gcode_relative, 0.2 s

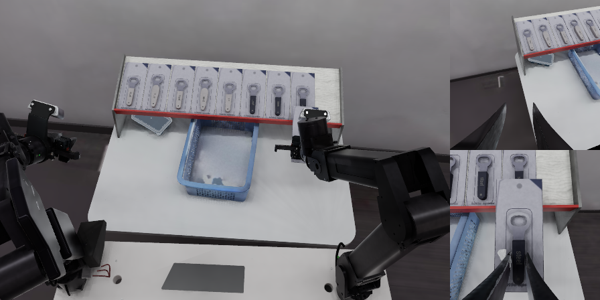R 364 -228 116, 70 -3 -71, -5 -100 0, 20. L 291 366 204, 75 -23 -62, -29 -96 0, 35. Camera -215 -36 943, 55 2 -83, 5 -100 1

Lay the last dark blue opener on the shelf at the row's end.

T1 G91 G1 X40.6 Y-21.0 Z13.0 A0.2 B1.2 C-0.1 S0.0
T2 G91 G1 X0.0 Y0.0 Z0.0 A0.0 B0.0 C0.0 S36.1
